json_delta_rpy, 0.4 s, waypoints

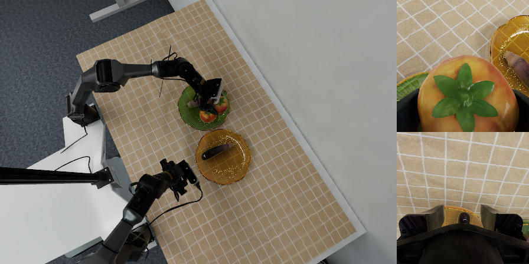R 264 -153 123, 35 5 -94, -12 99 1, 55. L 530 25 133, 35 -60 -72, -71 -67 20, 76. Camera 312 -214 942, 11 21 -97, 88 -47 0

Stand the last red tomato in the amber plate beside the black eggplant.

{"right": {"position": {"x": 0.0, "y": 0.0, "z": -0.1}, "grip": 0.55}, "left": {"position": {"x": -38.4, "y": -164.3, "z": -7.2}, "rotation": {"roll": -2.6, "pitch": -3.4, "yaw": -2.9}, "grip": 0.68}}
